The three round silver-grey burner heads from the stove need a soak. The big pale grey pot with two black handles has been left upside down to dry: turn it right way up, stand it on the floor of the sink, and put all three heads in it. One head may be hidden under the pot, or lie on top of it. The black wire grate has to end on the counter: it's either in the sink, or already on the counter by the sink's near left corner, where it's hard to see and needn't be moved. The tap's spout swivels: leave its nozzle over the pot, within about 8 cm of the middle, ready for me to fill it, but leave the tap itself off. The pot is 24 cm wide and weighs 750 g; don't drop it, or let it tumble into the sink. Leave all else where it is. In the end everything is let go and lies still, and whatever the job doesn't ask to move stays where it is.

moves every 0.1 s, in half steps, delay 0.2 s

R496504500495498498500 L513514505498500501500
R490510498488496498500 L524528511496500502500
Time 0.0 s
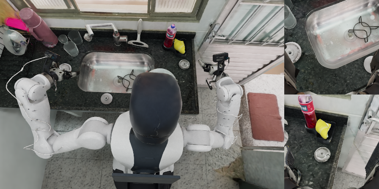C573 R597701370477523595597501523121e622744256 L403702354534560573591499458120e382716247

R480520498474492496487 L552564521491502504488
R470528495465488493487 L573590530487502505488
R465530495461484490480 L592608533483504507483
R465532495459484489487e562380519 L597610533484504509489e480448519
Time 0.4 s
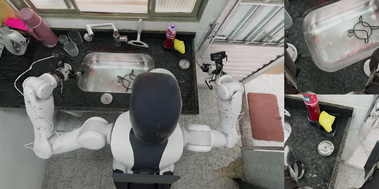C573 R594705370473536590596503527114e627738259 L409709358532562571591500459114e382715247

R468532496456484488482e563354515 L597614533484504509484e474432537
R472534497455486486488 L596618531483504507489
R474532496456488488482 L593618530482504508484
R465526495457484490487 L591616531482504510489
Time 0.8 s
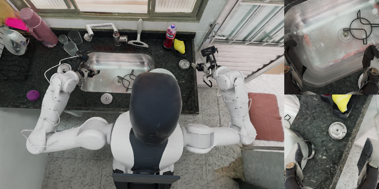C573 R585713368466562570592508538091e637717265 L428730366530570565591500459094e378704254

R456520499460482493482e487448582 L587616530483504512485
R461522499460484493488 L584620529481504512490
R468528496457486490482 L582620530481504512484
R470528495453484487487e480374556 L585618531483504512489
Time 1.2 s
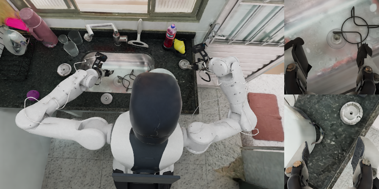C573 R578720367464582544588515545070e635708280 L447751374528577558590500457076e380681278

R467532494451482486481e464366563 L588614534485504511484
R470532495448482485487e445358569 L591614535486502508489
R472532497450484484483e427360573 L589608536488502507485
R478530500454486483489e407368572 L586604533488502507490
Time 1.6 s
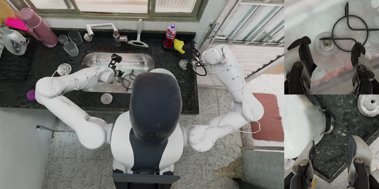C573 R570727365464592514583525549048e631689290 L464773381523584548590501456058e398674308

R491520504468492485490e420406552 L563576525490502507491
R499512507483498490495 L540552518493500503495
R500504504494500496500 L517524510e536504517
Re487488505 L507508501e521492508
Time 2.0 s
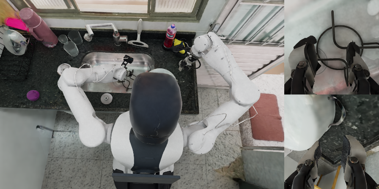C573 R564733364471594485581533549033e617669301 L478791387519589542589502455044e415683324

Re494490501
hold
hold
hold
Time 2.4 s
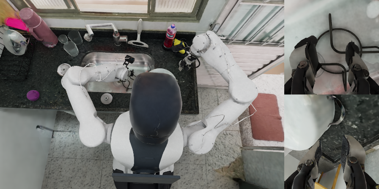C573 R564733364472594483581533548031e615667303 L480793388519589541589501455043e419683326

hold
R500514500 L502510506
R500526500 L504520509
R498558496 L507544517500500500494
R498582496497502499500e494510511 L510562524500498500494e550534520
R499598494e493516514 L512562523e557532521
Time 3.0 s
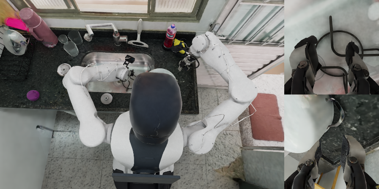C573 R564736365472595484581532549031e615668303 L480795389519589541589501455042e421685327

R502600495 L508554523
R497592493497502499500 L503538516
R494582492 L503526507
R493560490 L501512502500500500463e529494507
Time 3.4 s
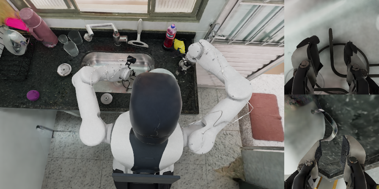C573 R564754365472595484582532547031e614672306 L483806394519589541590501456037e430691330

R493542490 L500506500500500500463e529484507
R492524492 L496500502502502504476
R496516495 L498500501501500502495
R498510496 L498500501500500500495
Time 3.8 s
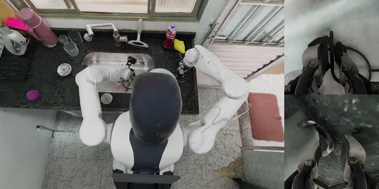C573 R562765364472595484582533547031e614676308 L483808394519589541590501456006e434691331

R501506497 L498500501500500500495e510492502
R501504497 Le512492502
hold
R501502497
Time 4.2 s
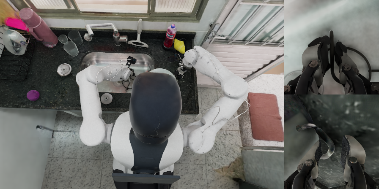C573 R562766364471594484582533547031e613676308 L483808394519589541590501456006e435690331

hold
hold
hold
hold
hold
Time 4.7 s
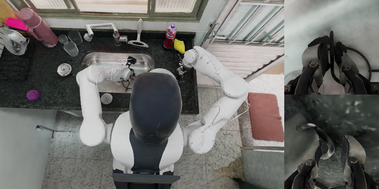C573 R562766364472594484582533547031e613676308 L483808394519589541590501456006e435690331

hold
L500482500
R500502500 L500464500
R499504498500500500492 L478434499498494501495
R499504498500500500492 L455414495494486501495e465422484
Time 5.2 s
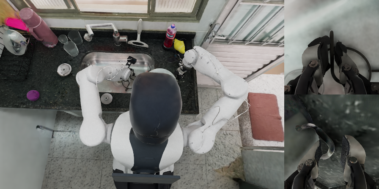C573 R562766364472595484582533547031e613676308 L483807394519589541589501455006e435688331

R499506498500500500495 L421410492491476499495e447418473
R498506501 L395418488490472502495
R498508501 L380426484488468503495
R498506501 L384424484487468501495
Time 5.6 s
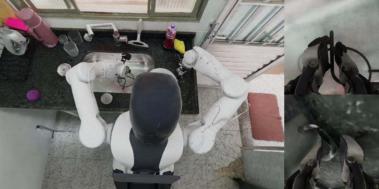C573 R561767363472594483582533547025e613676308 L471792392514591538594500466006e427675327

R497506499 L386424483487468501495
R497506499 L384426484489468500495e429462441
R500506500 L385430479491470499495e430470437
R499506498e493492503 L385436475494470501495
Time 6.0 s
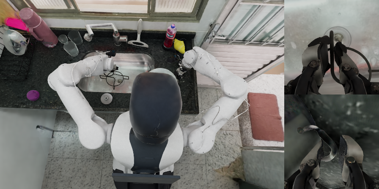C573 R561767363472595484582533547024e613676309 L447778388504595531599499489006e414664317

R499506498e493490503 L385440471496472502495
R499506498 L386444466498476501495
R499506498 L382452459501478502495
R499506498 L383456454503478501495
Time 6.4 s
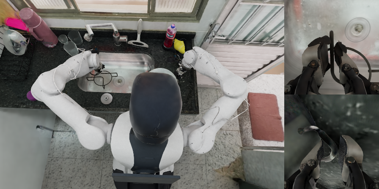C573 R561767363472595484582533547024e612675309 L423766383498597526600500508006e401658304

R499506498 L385462449505480502495e434514400
R501506497 L386464446510482502495e436524390
R501506497 L392472441511484500495
R499506498 L389474439513486501495
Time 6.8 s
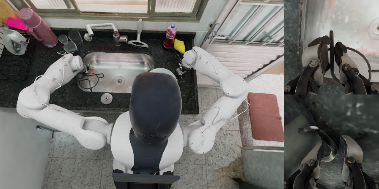C573 R561767363472595484582532547024e612675309 L398758373491596527597503522006e390658286

R499506498 L388476437514488503495
R501506497 L386476436515488505495
R501506497 L384476436515488505495
R499506498 L386482436513488505495
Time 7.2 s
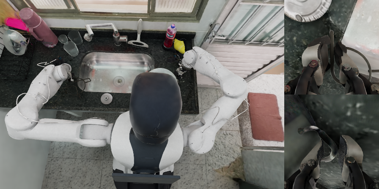C573 R561767363472595484582533547024e612675309 L376754360487593535595502531006e384658267

R499506498 L416504451508490503495
R501506497 L445522467505492502495
R501506497 L479540485
R499506498 L494548496
